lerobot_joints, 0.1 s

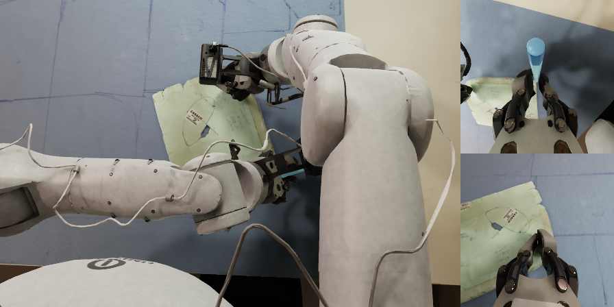R joints 4 -90 -80 -51 1 -34 -40, 482 5 25, 2 80 -59, 100 -1 2, 0. L joints 30 -84 2 -96 49 20 -65, 293 -138 44, 28 -36 -89, -93 -32 -16, 7. Camera 149 -197 861, 22 20 -96, 4 -98 -19
{"right_j1.pos": 4.2, "right_j2.pos": -90.3, "right_j3.pos": -80.1, "right_j4.pos": -50.7, "right_j5.pos": 0.7, "right_j6.pos": -34.3, "right_j7.pos": -40.5, "right_grip.pos": 0, "left_j1.pos": 30.4, "left_j2.pos": -84.4, "left_j3.pos": 1.8, "left_j4.pos": -96.1, "left_j5.pos": 48.9, "left_j6.pos": 19.6, "left_j7.pos": -65.5, "left_grip.pos": 6}

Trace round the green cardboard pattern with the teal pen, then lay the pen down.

{"right_j1.pos": 3.7, "right_j2.pos": -90.4, "right_j3.pos": -80.8, "right_j4.pos": -51.4, "right_j5.pos": 0.5, "right_j6.pos": -34.0, "right_j7.pos": -39.7, "right_grip.pos": 0, "left_j1.pos": 30.8, "left_j2.pos": -84.4, "left_j3.pos": 2.0, "left_j4.pos": -95.5, "left_j5.pos": 49.1, "left_j6.pos": 19.4, "left_j7.pos": -64.9, "left_grip.pos": 0}
